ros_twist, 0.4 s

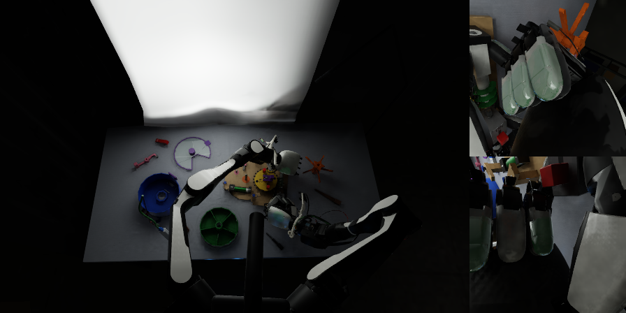R 324 -121 42, 41 0 -91, -6 -100 -3, 29, tips 44 97 65, 48 46 74, 19 76 -1, 32 72 -13, 47 73 -29. L 472 -134 27, 0 0 -100, -11 -99 0, 15, tips 16 -91 64, 20 -53 70, 9 -76 -4, 27 -74 -14, 44 -77 -30. Camera -31 42 1209, 42 2 -91, 5 -100 0

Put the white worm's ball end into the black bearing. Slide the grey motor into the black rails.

right_twist: {linear: {x: -0.002, y: 0.000, z: 0.000}, angular: {x: -0.01, y: -0.01, z: 0.00}}
right_gripper: {position: 0.012}
right_thumb: {thumb_x: 0.000, thumb_y: 0.000, thumb_z: 0.000}
right_index: {index_x: 0.000, index_y: 0.000, index_z: 0.000}
right_middle: {middle_x: 0.000, middle_y: 0.000, middle_z: 0.000}
right_ring: {ring_x: 0.000, ring_y: 0.000, ring_z: 0.000}
right_little: {little_x: 0.000, little_y: 0.000, little_z: 0.000}
left_twist: {linear: {x: 0.000, y: 0.000, z: 0.000}, angular: {x: 0.00, y: 0.00, z: 0.00}}
left_gripper: {position: 0.000}
left_thumb: {thumb_x: 0.000, thumb_y: 0.000, thumb_z: 0.000}
left_index: {index_x: 0.000, index_y: 0.000, index_z: 0.000}
left_middle: {middle_x: 0.000, middle_y: 0.000, middle_z: 0.000}
left_ring: {ring_x: 0.000, ring_y: 0.000, ring_z: 0.000}
left_little: {little_x: 0.000, little_y: 0.000, little_z: 0.000}
